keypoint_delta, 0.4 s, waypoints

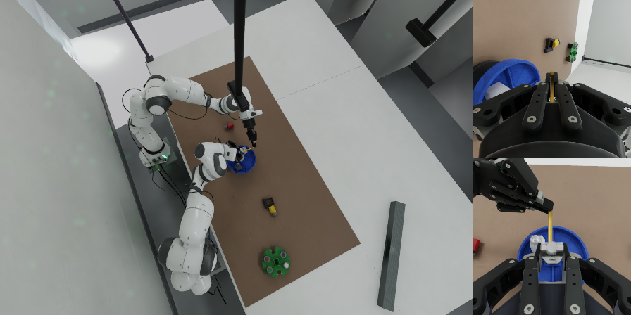R 25 1203 425, 57 78 27, 44 -1 -90, 31. L 108 1241 479, 24 47 -85, 21 -88 -43, 7. Camera 1453, 0 95 31, 100 0 0

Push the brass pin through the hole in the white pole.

R500502499513500474486500530 L497497496501504503503492497
